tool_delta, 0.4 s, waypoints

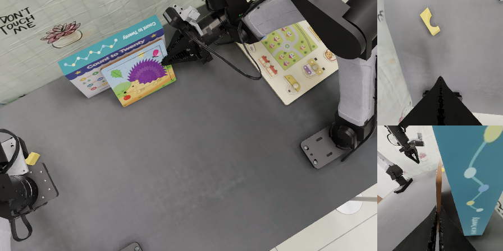R -51 726 290, -82 20 -53, -45 35 82, 5. L -285 663 3, -10 99 5, 88 7 47, 0. Camera 801, 0 98 19, 100 0 0

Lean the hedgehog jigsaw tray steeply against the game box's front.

R493499501500499504513 L500500500500500500501
